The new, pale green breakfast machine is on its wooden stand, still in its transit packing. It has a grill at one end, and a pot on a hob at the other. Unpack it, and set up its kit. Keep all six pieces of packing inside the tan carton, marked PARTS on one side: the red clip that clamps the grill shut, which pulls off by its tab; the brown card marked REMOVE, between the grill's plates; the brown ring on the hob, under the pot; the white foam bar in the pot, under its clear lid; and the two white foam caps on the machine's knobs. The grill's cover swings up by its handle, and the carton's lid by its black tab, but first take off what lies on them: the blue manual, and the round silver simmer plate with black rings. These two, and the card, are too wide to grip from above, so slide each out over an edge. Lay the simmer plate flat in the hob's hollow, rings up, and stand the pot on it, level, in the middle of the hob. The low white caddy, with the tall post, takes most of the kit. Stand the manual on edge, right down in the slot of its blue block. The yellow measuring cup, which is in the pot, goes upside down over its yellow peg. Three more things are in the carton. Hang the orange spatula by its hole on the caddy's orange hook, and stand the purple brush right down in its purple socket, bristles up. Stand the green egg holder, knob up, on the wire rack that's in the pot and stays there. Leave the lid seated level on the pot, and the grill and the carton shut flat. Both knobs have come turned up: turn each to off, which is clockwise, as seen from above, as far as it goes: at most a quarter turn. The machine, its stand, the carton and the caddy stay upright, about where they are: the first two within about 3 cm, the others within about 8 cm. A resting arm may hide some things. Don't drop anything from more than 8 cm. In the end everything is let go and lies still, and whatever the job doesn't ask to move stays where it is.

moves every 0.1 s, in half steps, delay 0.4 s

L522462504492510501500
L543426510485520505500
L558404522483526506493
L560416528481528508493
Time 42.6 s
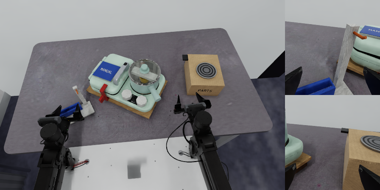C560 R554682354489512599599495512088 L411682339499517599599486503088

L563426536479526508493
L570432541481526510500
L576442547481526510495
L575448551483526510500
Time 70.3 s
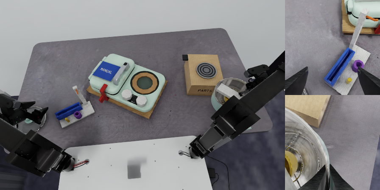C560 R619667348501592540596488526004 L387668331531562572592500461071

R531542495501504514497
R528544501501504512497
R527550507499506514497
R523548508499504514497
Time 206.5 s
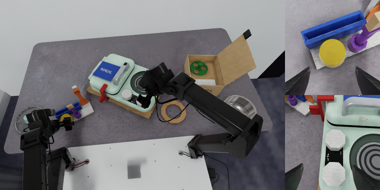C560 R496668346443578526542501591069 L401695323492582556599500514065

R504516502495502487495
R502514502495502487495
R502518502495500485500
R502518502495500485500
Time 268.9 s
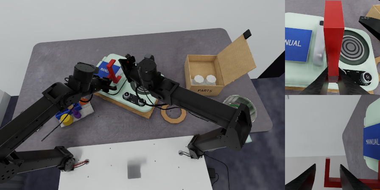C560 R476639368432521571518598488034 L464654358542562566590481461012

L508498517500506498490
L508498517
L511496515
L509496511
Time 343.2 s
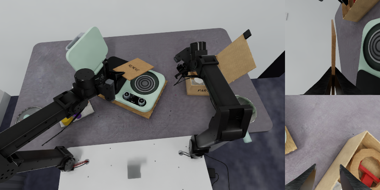C560 R549671387487576564576466555034 L479645358568527568496594467004

R449462471531468491500
R449464469531468491500
R449464469533468493500
R449462467533468493500
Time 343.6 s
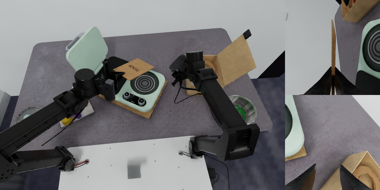C560 R539665380477564574562451561034 L480646358568527568496594467004

R449462467533468491500
R449462467533468491500
R449464467531468491500
R449462465531468493500
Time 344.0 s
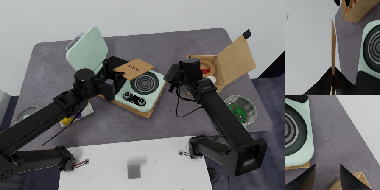C560 R531661374467553578548438562034 L480645358569526568497594467004

R449462465533468493500
R449462463533468493500
R449462463533470491500
R470472477520480496500
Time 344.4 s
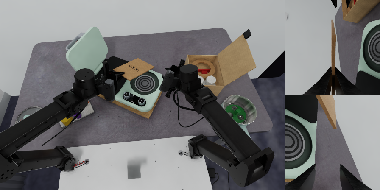C560 R522656367453541578532425558034 L480645358569526568497594467004

R474476481518484496500
R470476477520482496500
R470476475520480496500
R483480486514488497500
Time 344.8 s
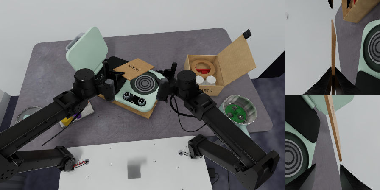C560 R513651361440530574517414548034 L480645358569526568497594467004

R485482487512490499500
R485484487512490499500
R485482487512490499500
R485484487510490499500
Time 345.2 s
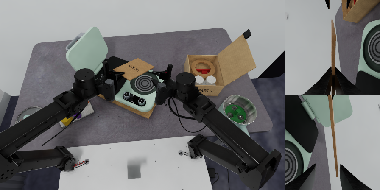C560 R508648357434525571510409541034 L480645358569526568497594467004

R487486489510492501500
R487484489510492501500
R489484489510492501500
R491486489508492501500
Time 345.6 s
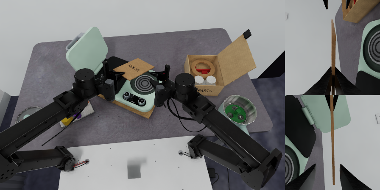C560 R506647355431522568506407537034 L480645358569526568497594467004

R495488493504496500500
R498492496
R500492498
R502492498
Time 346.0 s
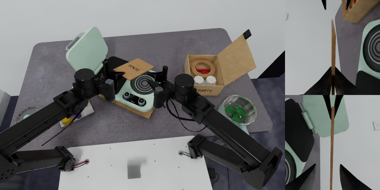C560 R504646354428520567504406533034 L480645358569526568497594467004

R502492498
R502492498
R500492498
R500492498
R500492498
R502492498
R502494498
R502494500
R500494500
R500494500
R500494498
R500494498
R500494498
R502494500
R502494500
R478498518
R455502534502504500500
R463500527
R480492520504504504500
R482488520502502504500
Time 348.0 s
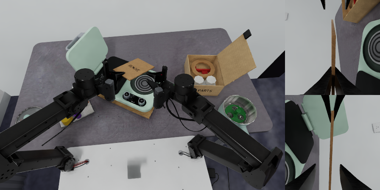C560 R502646355427521566503406533034 L480645358569526568497594467004

R487492515502502504466
R495492506502502504466
R500490500502502504481
hold
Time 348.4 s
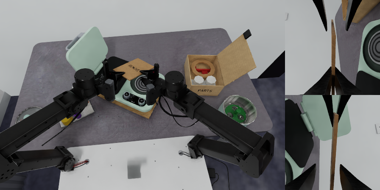C560 R496648360429522567502406533027 L480645358569526568497594467004

hold
hold
L500496500502500500527
L500496500502498500527
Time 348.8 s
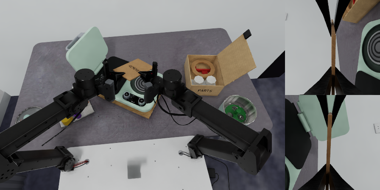C560 R495647360429520568504405532004 L480646358569527568496594466004

L500498500502498502519
hold
L487500487
L478496478
L476498476
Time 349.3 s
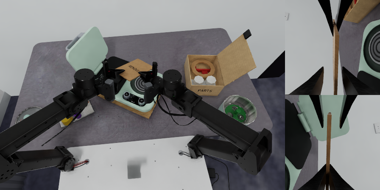C560 R495647360429520568504406533004 L480645358568526569497595468029

L482506480
L486510483496502504500
L489508487
L491506487
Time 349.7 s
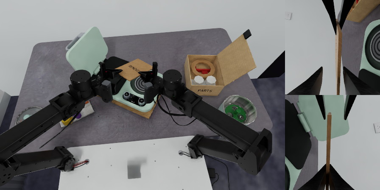C560 R495647360429520568504406533004 L476642355568524569498595469030

L489508487
L489508487
L491508489
L497510492
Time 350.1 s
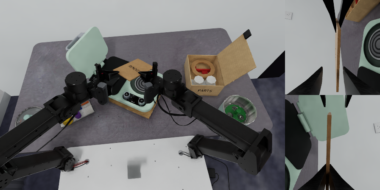C560 R495647360429520568504406533004 L474642353568524569498595468030

L498510496
L500510496
L500510496
L500508496
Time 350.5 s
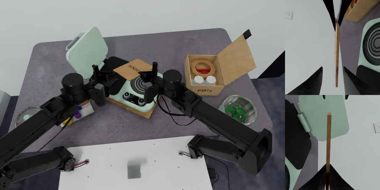C560 R495647360429520568504406533004 L472641351568524569498595468030

L500508496
L500508496
L500508496
L500510498
L500508498
L500504498
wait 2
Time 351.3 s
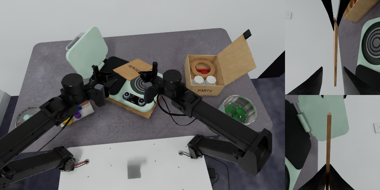C560 R495647360429520568504406533004 L472642351568525569497595468030

R527506515496506498497
R554514527495512493497
R565520530493514491497
R566524528493512489497
R566524528493512487497
R564524526493512487497
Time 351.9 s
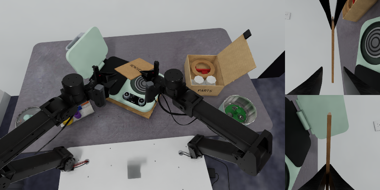C560 R500647363432521571505406534004 L472642351568526568497594467030

R564522526493514487497
R566518528493514489497
R566516528493512489497
R564516528493512489497
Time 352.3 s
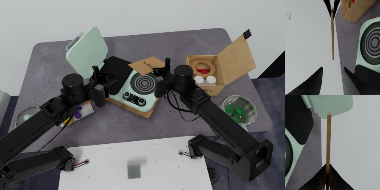C560 R515652370443530576503408538004 L472642350568526568496594467030

R564518528493512489497
R564518528493512489497
R564518528493512489497
R566516528493512489497
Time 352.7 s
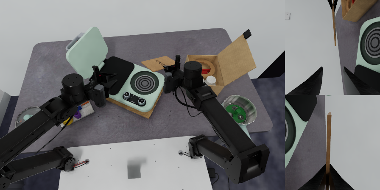C560 R528655376453536581502409542004 L472642350568526568496594467030

R564516528493512489497
R564516528493512489497
R564518528493512489497
R564518528493512489497
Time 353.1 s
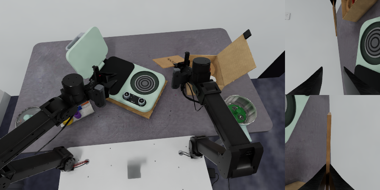C560 R541658382464542583502411546004 L472642350568526568496594467030

R564516528493512491497
R565516530493512489497
R563516530493512489497
R566518528493512489497
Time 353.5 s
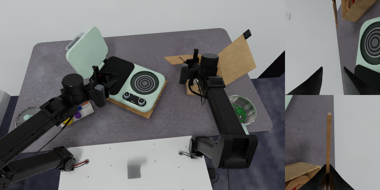C560 R553661388474547584501413549004 L472642350568526568496594467030

R570516529493514489497
R568516529493514489497
R568520529491514489497
R567524531491514489497
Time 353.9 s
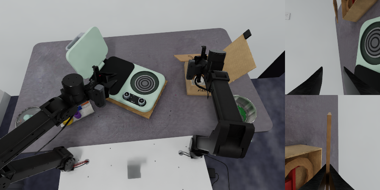C560 R565663394485551584502415552004 L472643350568526568496594467030

R566526528491514489497
R546544526487510493497
R528562525484504494497
R516564520484502496497
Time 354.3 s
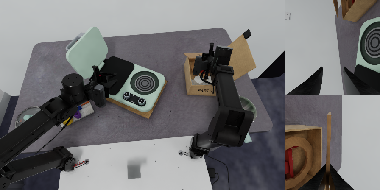C560 R578667400496556583502417556004 L472643350568526568496594467030

R509554511490500497497
R503548506
R503548490484498498516
R504546478470498499516
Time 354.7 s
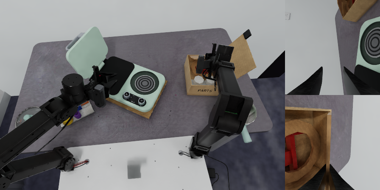C560 R585677404502563577503423563004 L472643350568526568496594467030

R503540464468500499522
R502540456470500499512
R501518448482498500506
R500494442494498499500
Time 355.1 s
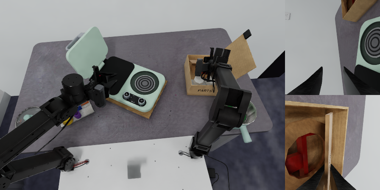C560 R585685404502569572503428569017 L472643350568526568496594467030

R498490462
R495460467504496500500
R494428461508496503500
R495442469506496503500
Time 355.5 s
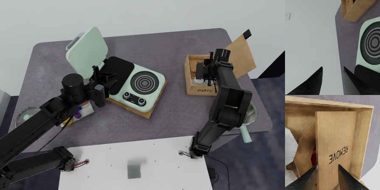C560 R586687395503577564503436577029 L472643350568526568496594467030

R493484487
R495512493
R496508496
R496508496
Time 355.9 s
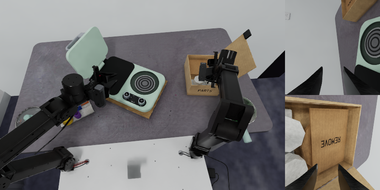C560 R586675390503572569503431572029 L472643350568526568496594467030

R496506496
R496506496
R496506496
R496506498
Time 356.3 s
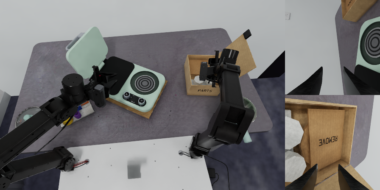C560 R586676389503573568503432573029 L472643350568526568496594467030

R496506498
R496506496
R496506496
R496506498
R496506498
R496506496 L487502505489494489500
R496506496 L473504509480490478500
R496506498 L467504511473488471500
R496506498 L467502509471488469500
R496506496 L467504509471486467500
R496506496 L467506509471486467500
R496506498 L467504509471486467500
R496506498 L467500509471488467500
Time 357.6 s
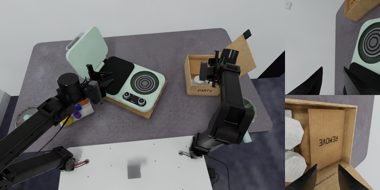C560 R586676389503573568503432573029 L466643353567526570513588455030

R496506496 L467502509471488467500
R496506496 L469504509471486469500
R496506498 L469504509471486469505
R496506498 L467504509471486467505
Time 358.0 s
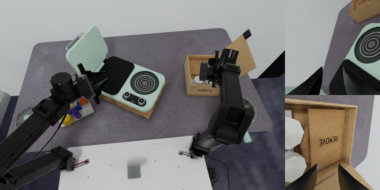C560 R586676389503573568503432573029 L459644355565526572534575443030

R496506496 L467504507471488467500
R496506496 L467504507471488469500
R496506498 L467504509471488469500
R496506498 L467502511471486467500
